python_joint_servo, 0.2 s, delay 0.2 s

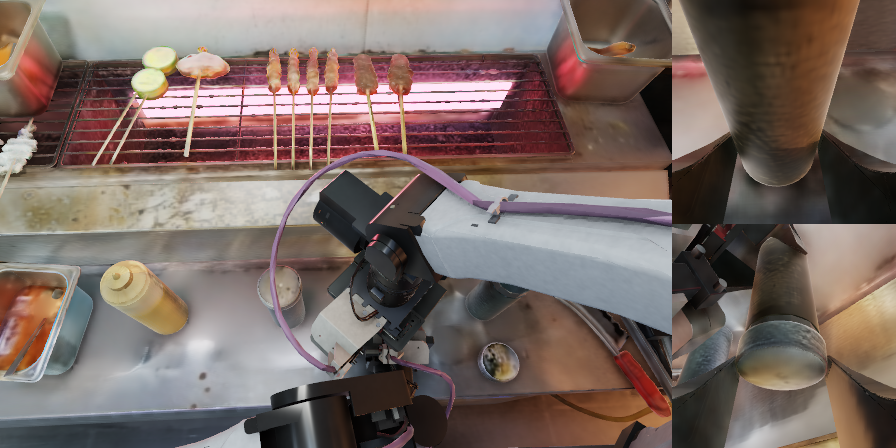R joints 46 106 63 -47 -1 -90, 242 -87 158, -1 2 -100, 69 72 1, 63. L joints -79 165 69 83 -77 -13, 237 -88 28, 100 -3 -5, -3 -100 0, 58. Camera 59 9 708, 46 -2 -89, -2 -100 1
right.servo_j([0.799, 1.853, 1.103, -0.817, -0.017, -1.579])
right.gripper.move(0.063)
left.servo_j([-1.385, 2.879, 1.196, 1.450, -1.345, -0.233])
left.gripper.move(0.058)

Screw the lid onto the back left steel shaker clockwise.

right.servo_j([0.801, 1.876, 1.100, -0.796, -0.003, -1.522])
right.gripper.move(0.049)
left.servo_j([-1.385, 2.876, 1.193, 1.449, -1.346, -0.233])
left.gripper.move(0.044)
